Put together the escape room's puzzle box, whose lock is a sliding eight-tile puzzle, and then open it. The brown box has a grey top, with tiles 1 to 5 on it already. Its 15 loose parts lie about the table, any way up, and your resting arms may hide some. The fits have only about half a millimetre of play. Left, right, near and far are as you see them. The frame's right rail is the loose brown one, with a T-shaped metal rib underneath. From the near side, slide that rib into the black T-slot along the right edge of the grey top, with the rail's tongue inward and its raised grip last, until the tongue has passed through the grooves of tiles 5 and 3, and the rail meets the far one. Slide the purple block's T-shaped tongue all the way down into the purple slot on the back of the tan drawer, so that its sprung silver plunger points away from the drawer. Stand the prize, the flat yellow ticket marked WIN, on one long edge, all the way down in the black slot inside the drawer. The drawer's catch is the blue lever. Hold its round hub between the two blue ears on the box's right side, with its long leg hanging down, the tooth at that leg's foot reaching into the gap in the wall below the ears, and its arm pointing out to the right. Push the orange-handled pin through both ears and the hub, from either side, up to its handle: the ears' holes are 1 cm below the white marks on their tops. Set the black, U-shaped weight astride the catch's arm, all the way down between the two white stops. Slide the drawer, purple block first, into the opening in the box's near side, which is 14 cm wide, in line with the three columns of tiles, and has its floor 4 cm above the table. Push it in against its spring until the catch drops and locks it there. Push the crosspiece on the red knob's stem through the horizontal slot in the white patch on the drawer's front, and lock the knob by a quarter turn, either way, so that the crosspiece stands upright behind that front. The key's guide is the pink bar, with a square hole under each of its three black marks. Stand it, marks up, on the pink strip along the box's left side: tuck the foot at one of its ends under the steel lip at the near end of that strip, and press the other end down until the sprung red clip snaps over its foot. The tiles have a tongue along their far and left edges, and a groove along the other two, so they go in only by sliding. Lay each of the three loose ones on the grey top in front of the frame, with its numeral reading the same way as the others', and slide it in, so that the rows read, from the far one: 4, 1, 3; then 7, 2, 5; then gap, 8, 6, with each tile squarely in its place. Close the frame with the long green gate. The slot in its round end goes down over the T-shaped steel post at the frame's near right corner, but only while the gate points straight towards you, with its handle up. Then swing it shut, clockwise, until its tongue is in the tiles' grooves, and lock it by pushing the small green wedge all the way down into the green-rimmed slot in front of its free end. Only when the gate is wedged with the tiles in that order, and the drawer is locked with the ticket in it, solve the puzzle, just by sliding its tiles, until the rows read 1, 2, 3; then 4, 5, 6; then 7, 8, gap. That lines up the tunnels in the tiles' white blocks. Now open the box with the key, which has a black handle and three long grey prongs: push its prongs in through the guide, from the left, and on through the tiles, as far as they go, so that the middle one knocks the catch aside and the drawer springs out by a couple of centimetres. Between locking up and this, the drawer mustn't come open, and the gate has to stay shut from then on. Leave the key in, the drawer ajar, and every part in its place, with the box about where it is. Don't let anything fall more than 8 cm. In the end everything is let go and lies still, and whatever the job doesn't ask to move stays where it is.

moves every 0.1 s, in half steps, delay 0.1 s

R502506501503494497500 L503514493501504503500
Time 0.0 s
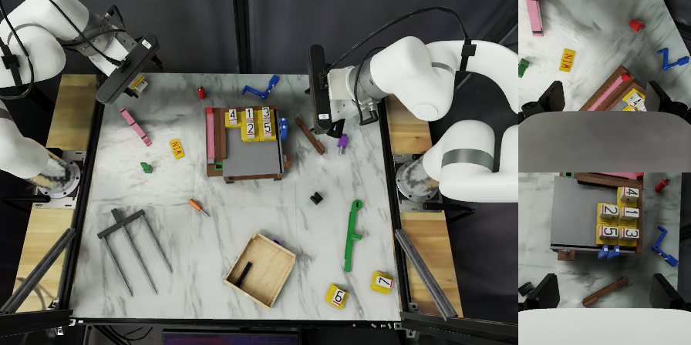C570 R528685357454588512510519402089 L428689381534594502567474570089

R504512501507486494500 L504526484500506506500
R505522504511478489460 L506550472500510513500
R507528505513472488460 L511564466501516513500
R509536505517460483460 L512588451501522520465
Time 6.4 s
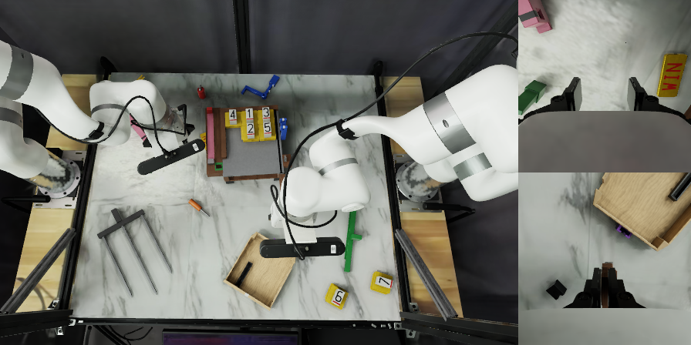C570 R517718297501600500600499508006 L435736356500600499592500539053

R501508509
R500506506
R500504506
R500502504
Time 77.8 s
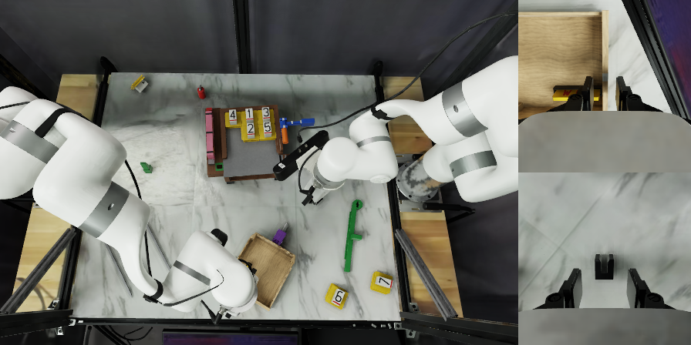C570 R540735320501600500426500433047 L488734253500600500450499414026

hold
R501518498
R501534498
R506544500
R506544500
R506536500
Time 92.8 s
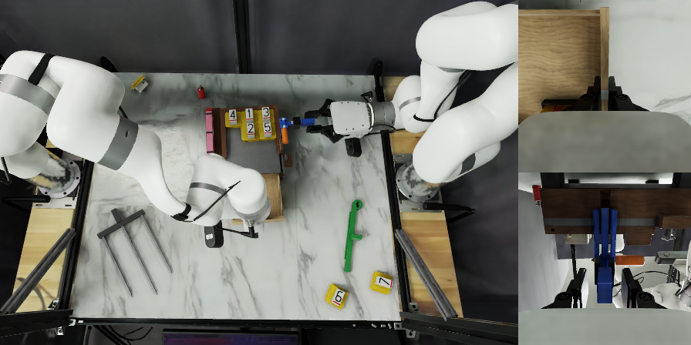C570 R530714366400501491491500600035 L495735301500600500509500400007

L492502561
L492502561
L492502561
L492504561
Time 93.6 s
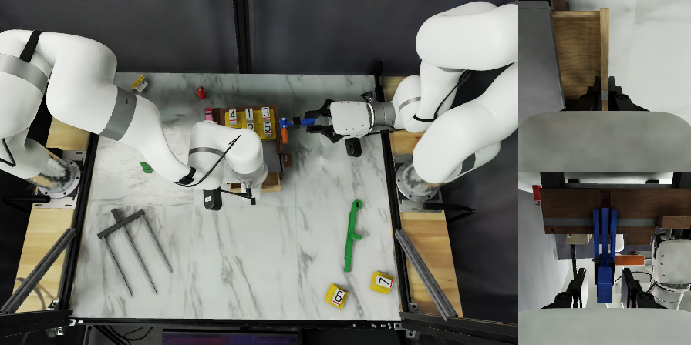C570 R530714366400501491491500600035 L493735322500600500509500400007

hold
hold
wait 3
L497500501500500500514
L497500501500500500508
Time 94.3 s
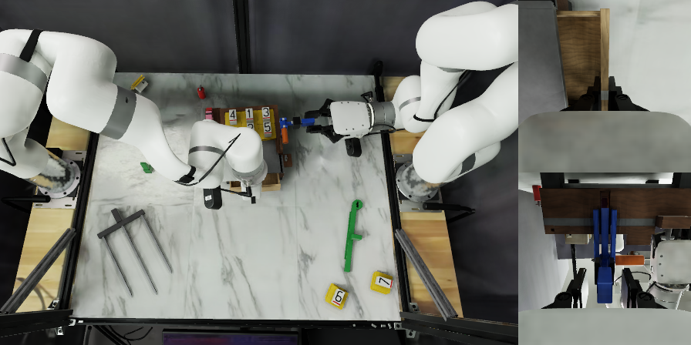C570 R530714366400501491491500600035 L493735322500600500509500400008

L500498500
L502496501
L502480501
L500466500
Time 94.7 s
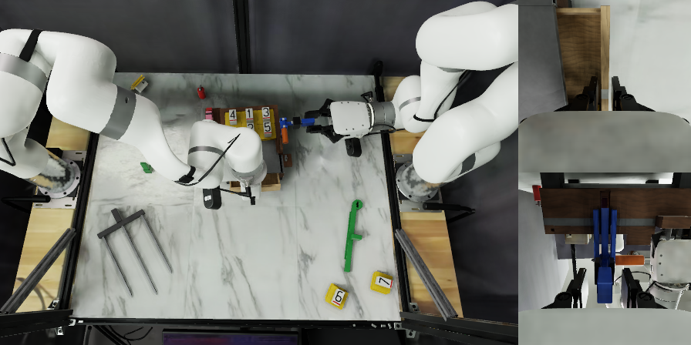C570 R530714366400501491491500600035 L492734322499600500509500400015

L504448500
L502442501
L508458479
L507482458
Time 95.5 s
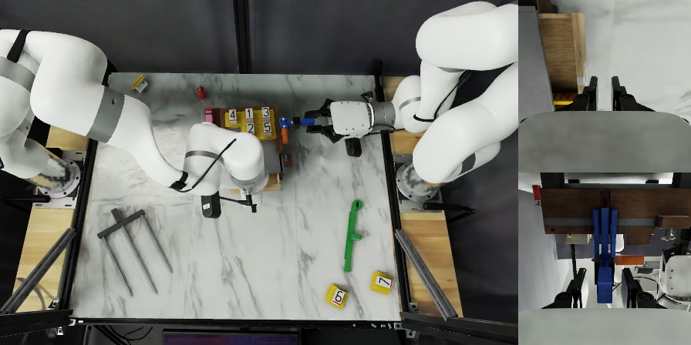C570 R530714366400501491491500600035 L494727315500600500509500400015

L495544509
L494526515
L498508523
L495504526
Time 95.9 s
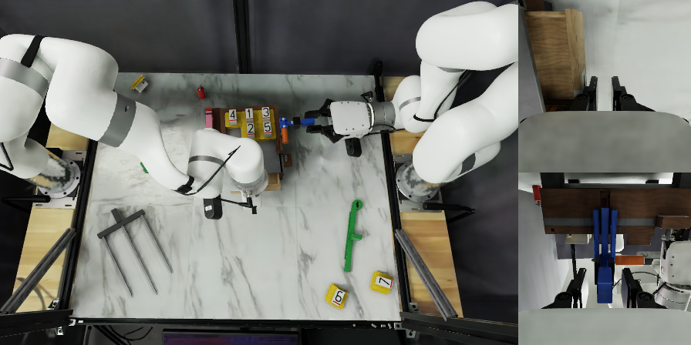C570 R530714366400501491491500600035 L494734317500600500509500400015

L497502526
L497500526
L496500522
L498500516
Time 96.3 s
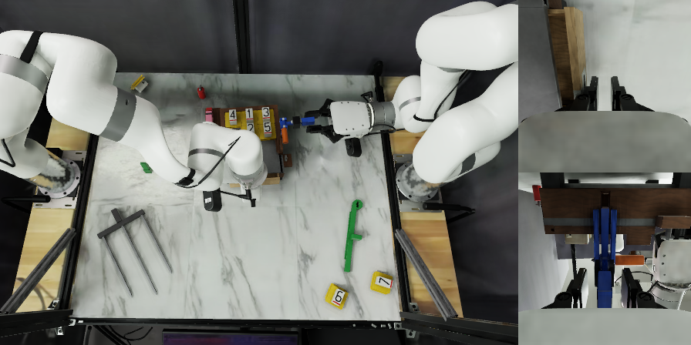C570 R530714366400501491491500600035 L493735321500600500509500400014

L498500512
L498500510
L500500506
L499502504
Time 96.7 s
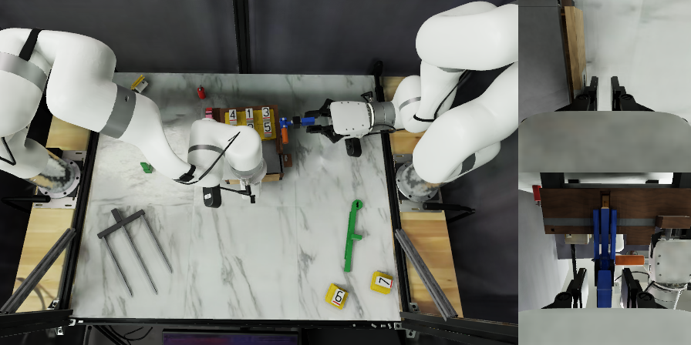C570 R530714366400501491491500600035 L493735323500600500509500400014

L500502496
L500500489
L501500492
hold
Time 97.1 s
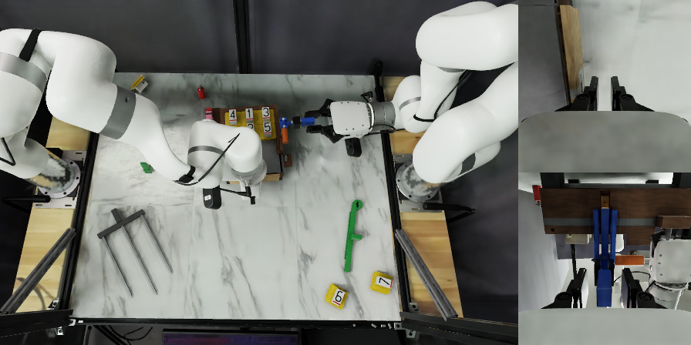C570 R530714366400501491491500600035 L493735322500600500509500400014

hold
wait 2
R496484499499496502500 L500492487
R493466497499492504500 L501484475
R489442494497484507500 L505456481501504498500
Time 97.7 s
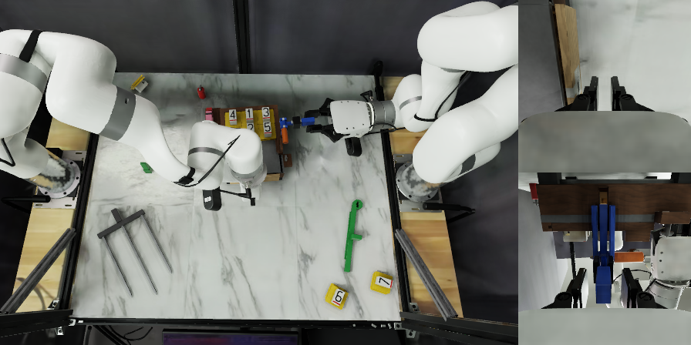C570 R529712365401500489489501599035 L493734321499600500509500400014

R489424489497478507500 L507432494503506499500
R492398482498472506500 L506402519504510500531
R495380468499464502500 L502386539506514502531
R504386455505462493500 L495396571509518503522
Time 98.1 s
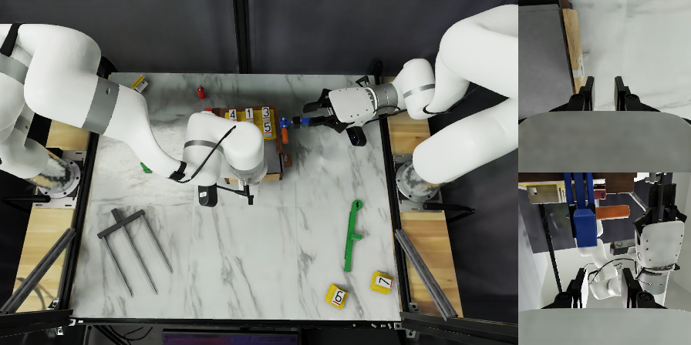C570 R528694361405496470470506595035 L492720322497600503502503400031

R514400445506462483500 L485416591511524504506
R527438444512464468500 L473444607512526509500
R537472448519468460500 L469458612513528511500
R542510469523476455500 L459478615511530515500
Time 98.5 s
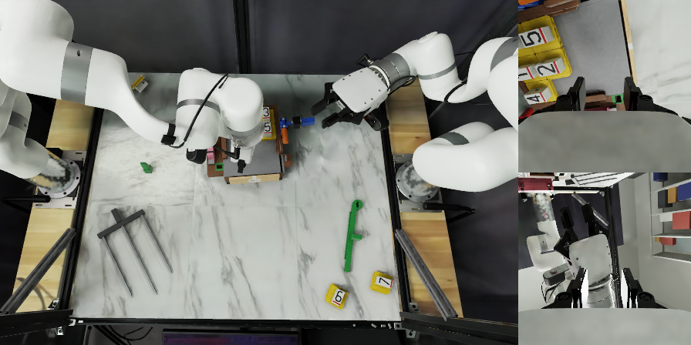C570 R533680349418515445447513584035 L487705342492599513482511402045

R545538487524480452500 L457486614511530515500
R548556509529482451500 L451494614510528519500
R548566524533484452500 L445496612509528521500
R549568540534484455500 L444502609507528522500
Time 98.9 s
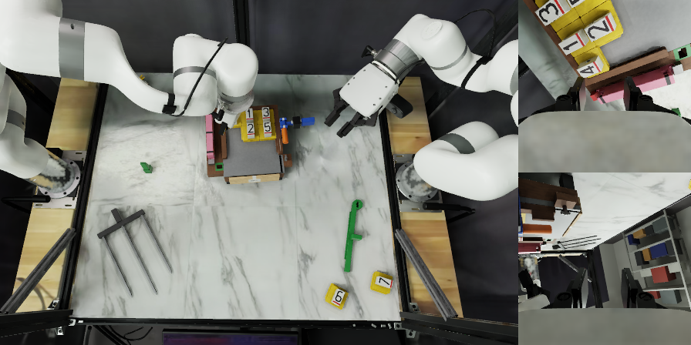C570 R544690348440554441441519578035 L478702367484596524457515411045

R551566551536482456500 L439508605506528524500
R546554566539482459500 L437524605504526523500
R542544576541482464500 L435538600504524525500
R532530587546480468500 L440568582502518522500
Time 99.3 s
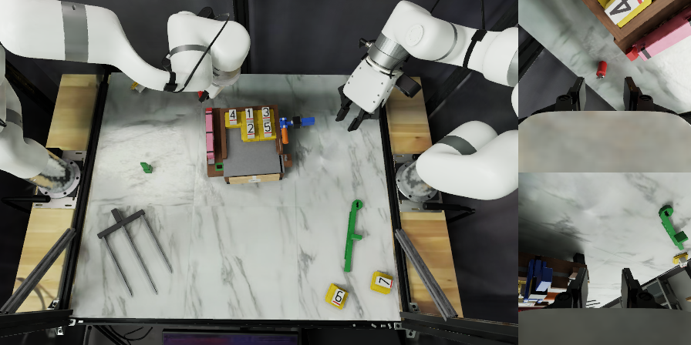C570 R554703358466581453438518576035 L467703387476592532439511422045

R523520592547478471500 L450592565499516519500
R508506586543480477500 L457598542498512516500
R498498578539482482500 L465592525498508510500
R493494559530484488500 L474568514498504506500
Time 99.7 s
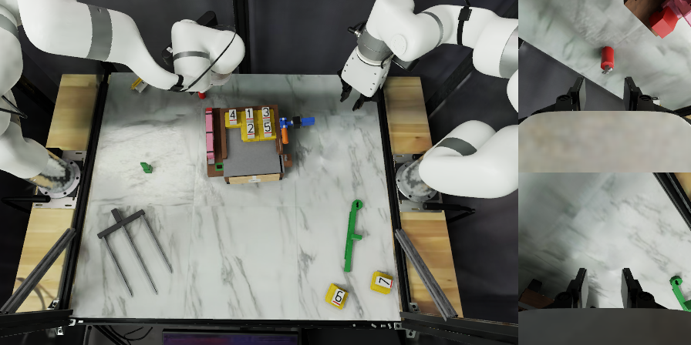C570 R560707379493599485429506570035 L456722402468587537428503431045

R491492541520488492500 L475550510498502506500
R492494527512492496500 L486530508
R493496519510494497500 L489524507
R497498509 L496512505
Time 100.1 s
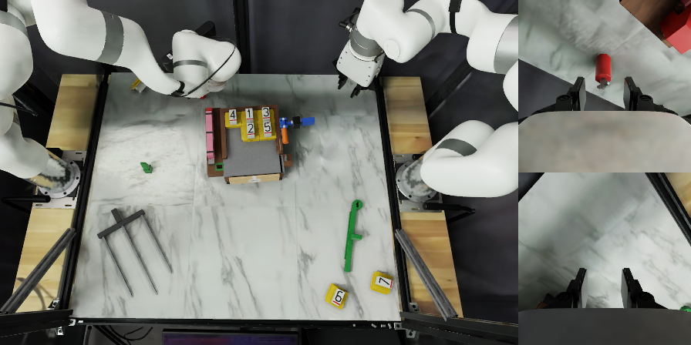C570 R559706388500600499423501564035 L452731404466587537427500432045

L497506501
hold
hold
L495514507
L491530514
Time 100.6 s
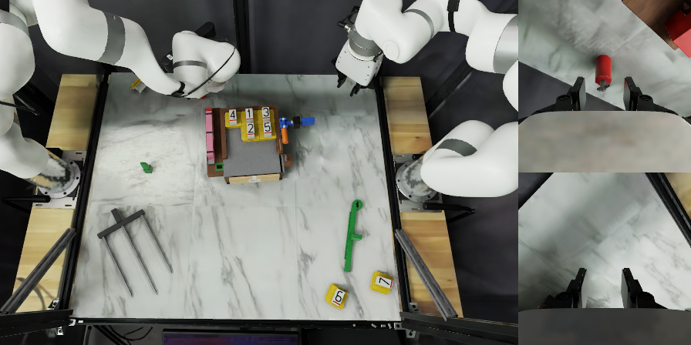C570 R559706388500600500423500564035 L452732405466587537427500432045

L484538515
L482538513
L486528510
L489520507
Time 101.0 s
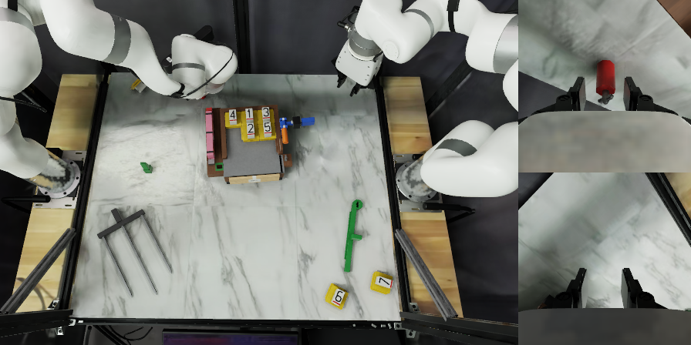C570 R559706388500600500423500564035 L450738408466587537427500432045

L496510505500500500460
L497506501500500500460
L498502499500500500466
L498502499500500500478
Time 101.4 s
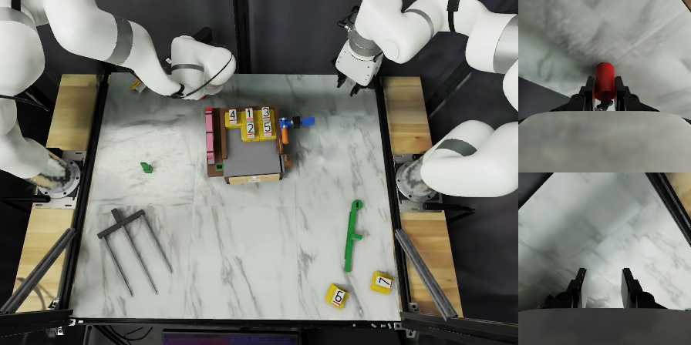C570 R559706388500600500423500564035 L449741409466587537427500432022

L498502499500500500478
L498502499500500500478
R502496484498496499500 L498484499
R502494467499490497500 L500468500
R508492443500480494500 L510440497499502497490
R515490426499474491500 L516424491496502499490
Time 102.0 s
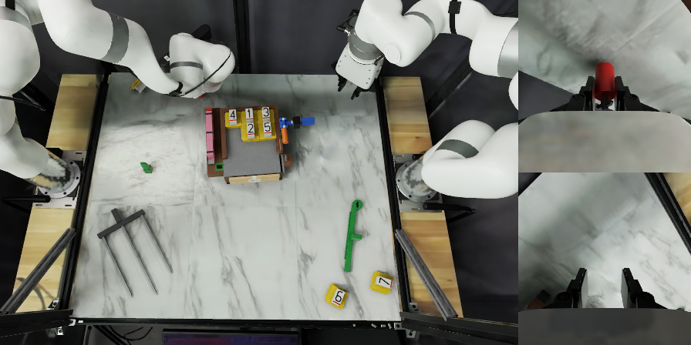C570 R559705383502600499419502559035 L448737409465587536426499432022

R529490404500464489500 L530400477491504497490
R544492388500456487500 L541388464485508494490
R562498391503452486500 L554394441480514490490
R574502399504450484500 L561412422474518488490
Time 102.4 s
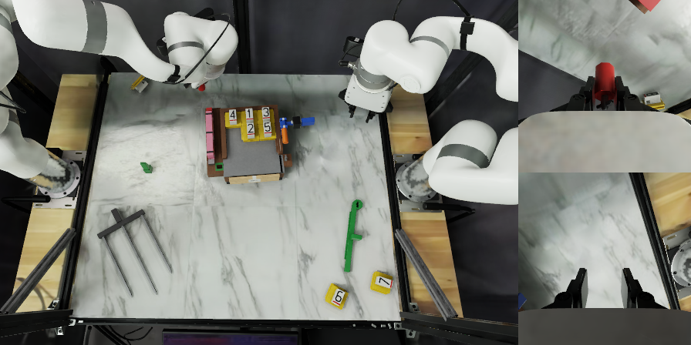C570 R567704363512599501407511535035 L453718401468590529423493436022

R581510415507446481500 L565436407469522486490
R583516431507442481500 L569450402467524486490
R572520454507442481500 L566464397467526486490
R561520474511442483500 L569472395468526484490
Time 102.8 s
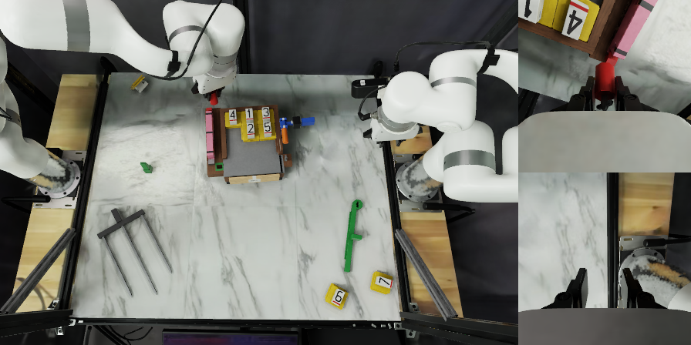C570 R584706347524596513403525496035 L466706381480598510413487453022

R543514488511444481500 L567478395468526482490
R525508496511442481500 L568480393469526480490
R509500499513444477500 L563476393471526481490
R494496500513444477500 L560472392471526481490
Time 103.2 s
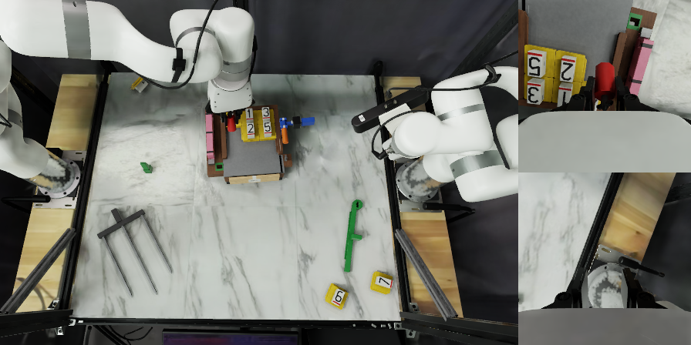C570 R592708345528591530415538465035 L479702360492599490405489472022

R484492498513444477500 L558466391470526478490
R478490496515444478500 L556462391470526478490
R474490490515444478500 L551458391472524477490
R471492487517444478500 L549458390472524477490
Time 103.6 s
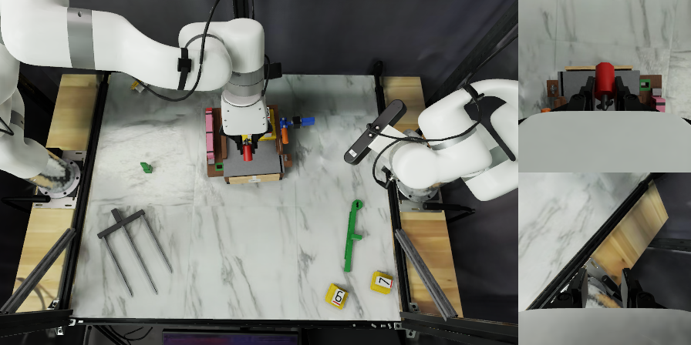C570 R588706344524581553447557437035 L492694334504594465400503495022

R468492484518444479500 L546458389471526474490
R469492480518446479500 L546460389470526472490
R467492473518446481500 L543480386470526472490
R463492467520444482500 L541500385469526469490
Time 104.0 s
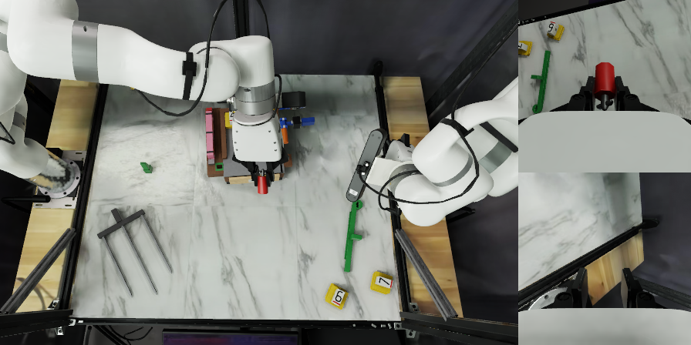C570 R581704341510571570485571431035 L502685310513581443404524511022

R458490459522444482500 L530538409477518476490
R452488452523446485500 L519566437485510484490
R436482438524446488500 L509566459489508489490
R425478425526446488500 L503552474494504493490
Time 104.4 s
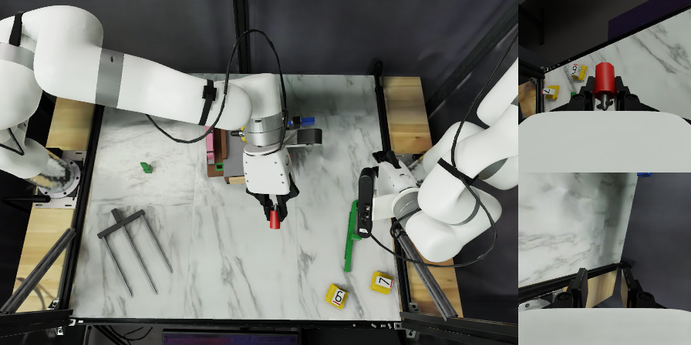C570 R573702334490560579517580442035 L508691293519569430411542517022

R416476415523452489500 L504530484498502495490
R411478411522456493500 L500524487499502497490
R409480411520462497500 L502512494
R409484411518466496500 L499504497
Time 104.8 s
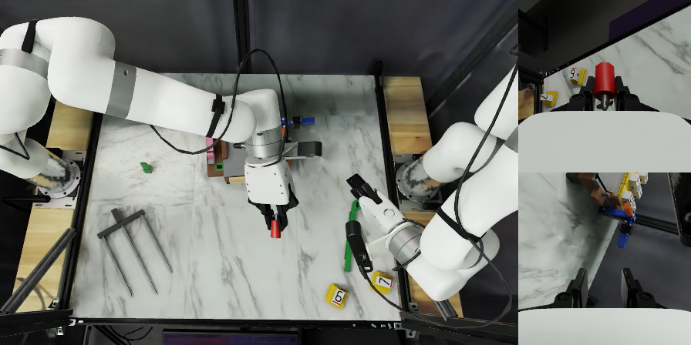C570 R555697317463547580540586468035 L509699289520566427413546518022

R410488409519468494500
R410492409521468495500
R411498407520470497500
R413504406521470495500
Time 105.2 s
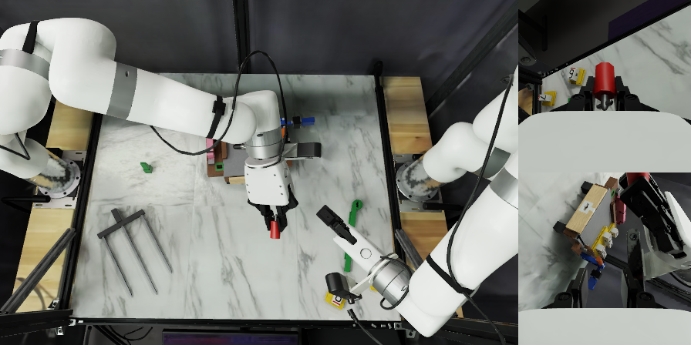C570 R533693295442536573549587496035 L509700289520566427413546518022

R423510414521472495500
R434512424520476497500
R448514461513486499500
R457516495504494500500
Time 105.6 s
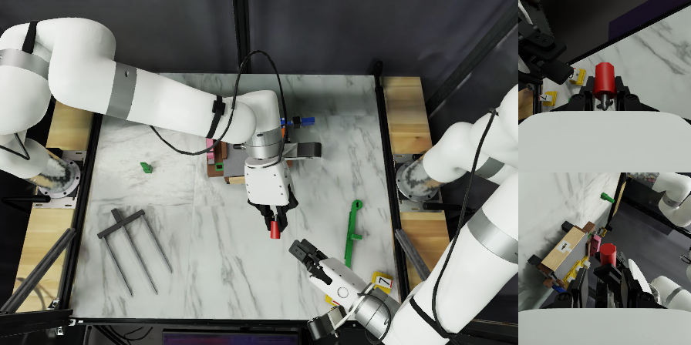C570 R519694279429528565550585518035 L509700289520566427413546518022

R470510512
R481508516
R492504510
R498502506
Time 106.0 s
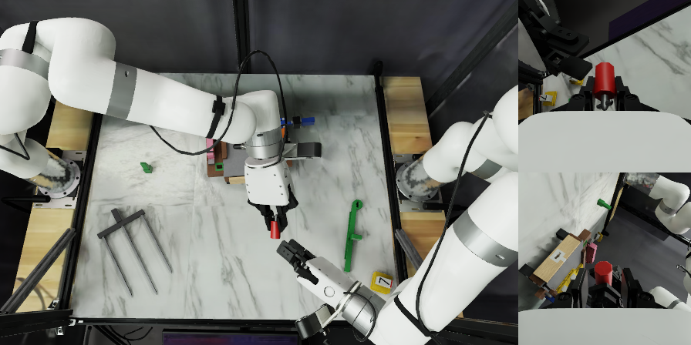C570 R512697279428527564549585520035 L509700289520566427413546518022

hold
hold
R489504513
R476508523500502500500
R472510530
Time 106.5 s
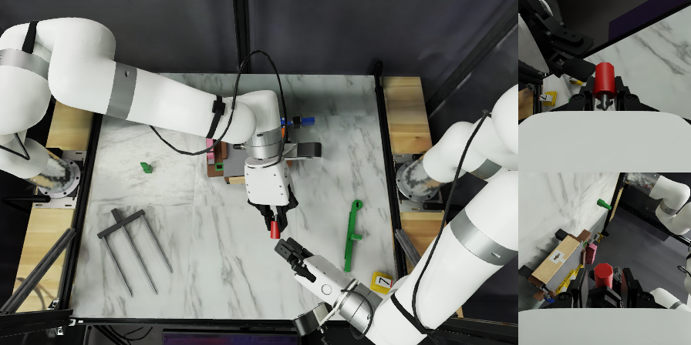C570 R511697280427527563549585521035 L509700289520566427413546518022

R472512528
R479510522
R486508516
R492504510500502500464
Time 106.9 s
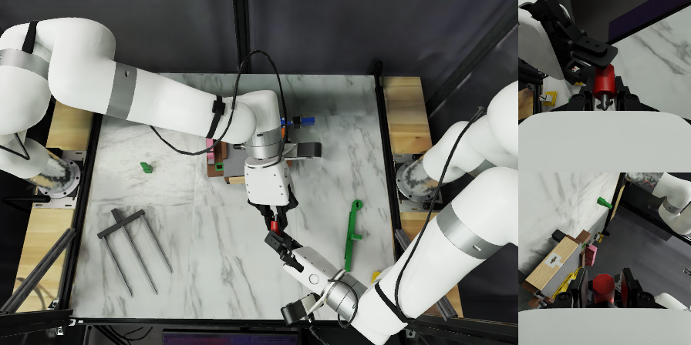C570 R505699286428527564549585520035 L509700289520566427413546518022

R497502507500502500464
R499500502500500500476
R499500502500500500479
R499500502500500500479
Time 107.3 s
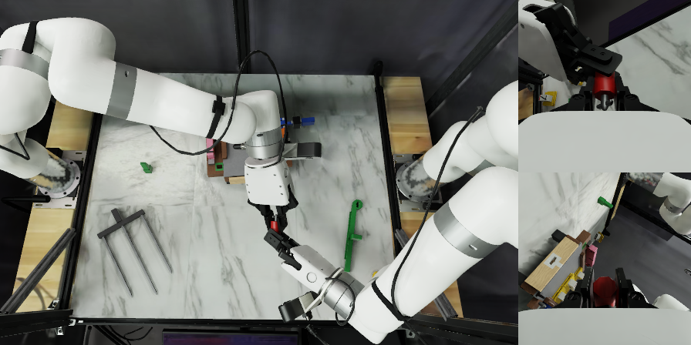C570 R504700286428527564550585520022 L509700289520566427413546518022

R499500502500500500479
L500498500500500500514
L499498502500500500512
L499496504500500500510
L499496504
R495512509497498497490 L495490513
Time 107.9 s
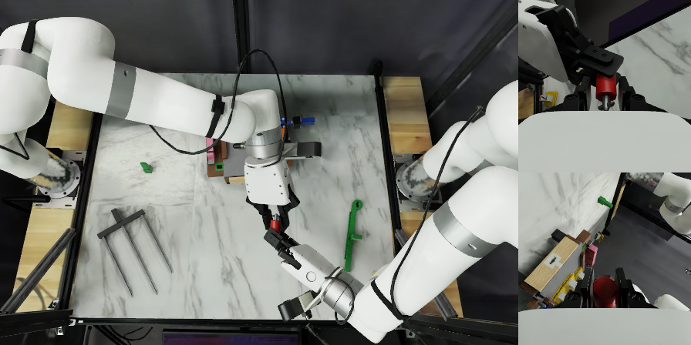C570 R504700287428527565550585520022 L509699289520566427413546518032

R491526518494496493490 L494484521
R483548539490496488490 L488476544503498503500
R479568550487494484490 L483464562504496506500
R473588571482494478490 L472480588511486515540
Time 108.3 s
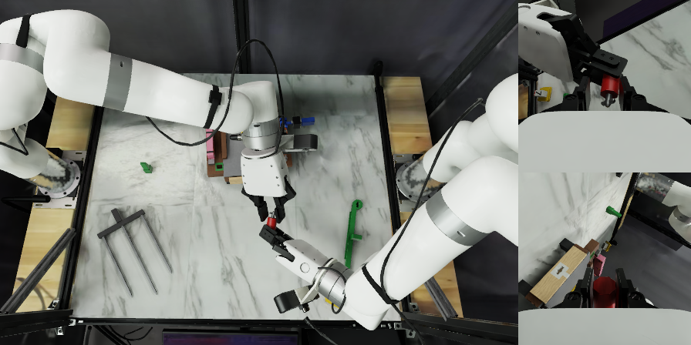C570 R501707291428535559554583516022 L506697296518567428412543519034

R468600580479492475490 L454518607522480527540
R474594582481494476490 L442532611525478531531
R483588575483496477490 L440528608524478528512
R488560560489498485490 L437526607524476528500
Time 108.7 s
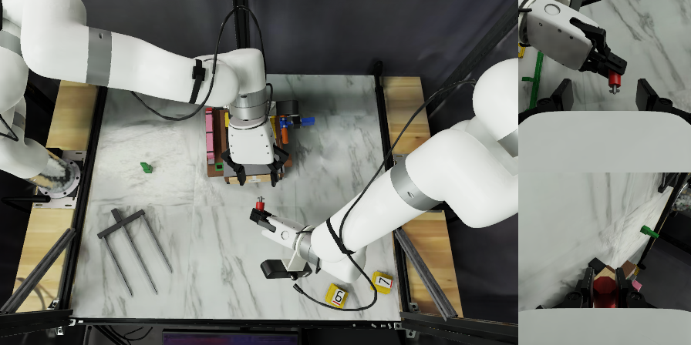C570 R495727305432555547566574509021 L496699318513581443403524510073

R493540548495500492490 L433524605523474530500
R495522530 L429520604524474528500
R499512525 L429520606524474526500
R499506515 L425518602525474524500
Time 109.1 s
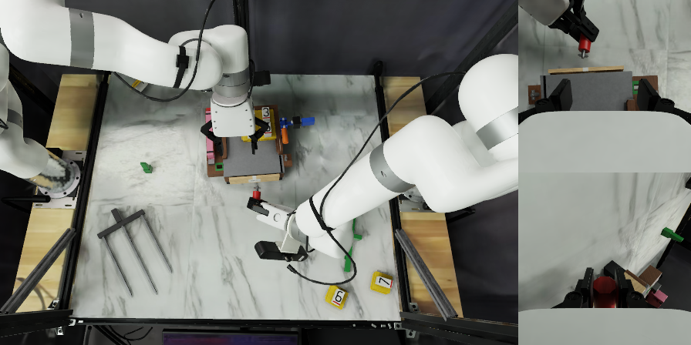C570 R493734313434561545570571506021 L482704341504592461400502493074

R500506511 L424518602525472524500
R500504506 L421518597525472524500
R500504506 L419520596526472522500
R500502504 L416524593526472521500
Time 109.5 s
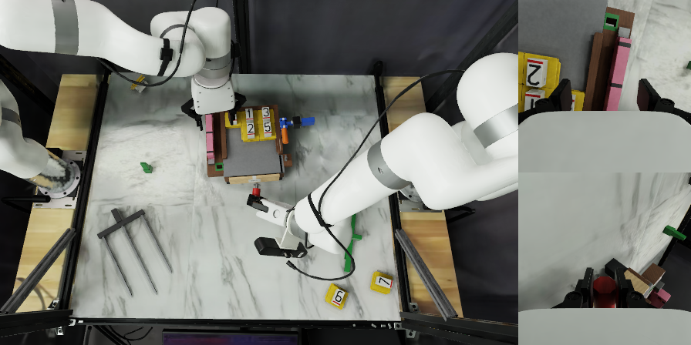C570 R493735316435561545570571506021 L466708362493598479405487471074

L413528591526472521500
L410534586526472521500
L411536584526472521500
L406538580527474519500
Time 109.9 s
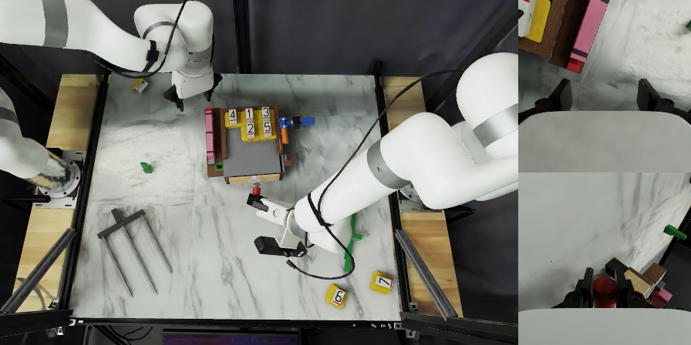C570 R493735316435561545570571506021 L451713380483598496414483451074

L403538577528476517500
L397538570528478517500
L396538566528478517500
L392538560529478515500
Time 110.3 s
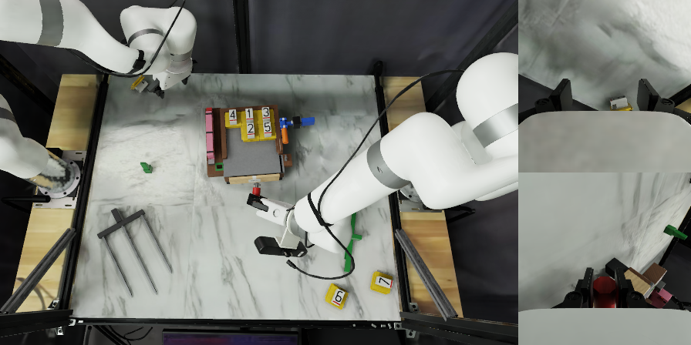C570 R493735316435561545570571506021 L429721399468594515429487431074

L387536556529478515500
L395532542523482513500
L406530533522486510500
L432526522515492506500
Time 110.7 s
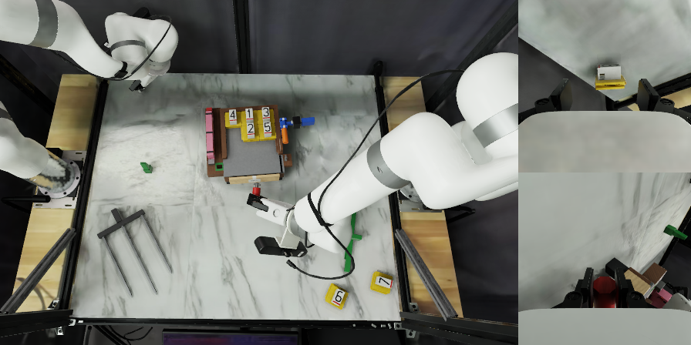C570 R493735316435561545570571506021 L410727410458587527440495420074

L451526512507496503500
L471522508
L482520504
L490512503
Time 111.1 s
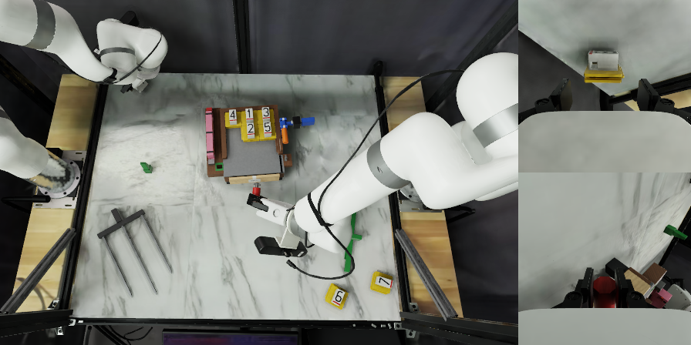C570 R493735316435561545570571506021 L399733414455583532443501418074

L496506500
hold
hold
hold
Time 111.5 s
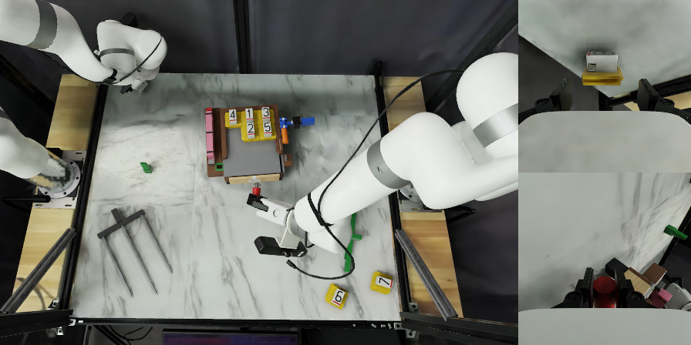C570 R493735316435561545570571506021 L399734414454583532443500418074

hold
R501500498496496500490
R501500498492492499490
R501498503486488497490
R501498503484484498490
R502496505483484500490
